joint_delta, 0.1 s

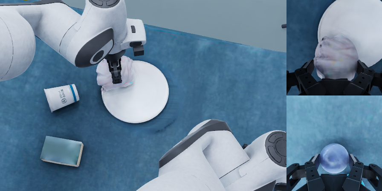R joints -82 -34 100 -162 73 145 -4, 327 -250 47, -1 0 -100, -100 0 1, 58. L joints 23 30 -34 -119 27 141 -4, 571 142 79, -1 0 -100, -94 -35 1, 85. Camera 141 -24 1003, 36 7 -93, 18 -98 0

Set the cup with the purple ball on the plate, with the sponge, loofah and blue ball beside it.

R500500500500500500500460 L501497501494501509499500
